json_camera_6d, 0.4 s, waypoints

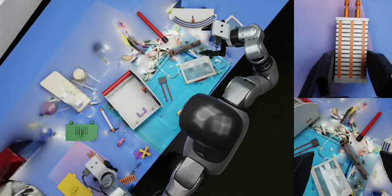R 196 -197 1063, -80 0 61, 16 -96 21, 82. L -173 258 1160, -35 -21 91, 72 -68 13, 38. Camera 1206, 0 -18 -98
{"right": {"position": [0.196, -0.197, 1.063], "rotation": [-0.585, -0.264, -0.767, 0.157, -0.964, 0.212], "gripper": 0.082}, "left": {"position": [-0.173, 0.258, 1.160], "rotation": [-0.592, -0.705, -0.391, 0.724, -0.678, 0.126], "gripper": 0.038}}

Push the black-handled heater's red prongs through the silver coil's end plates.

{"right": {"position": [0.196, -0.198, 1.063], "rotation": [-0.586, -0.264, -0.766, 0.158, -0.965, 0.212], "gripper": 0.082}, "left": {"position": [-0.170, 0.259, 1.148], "rotation": [-0.585, -0.713, -0.386, 0.729, -0.671, 0.133], "gripper": 0.000}}
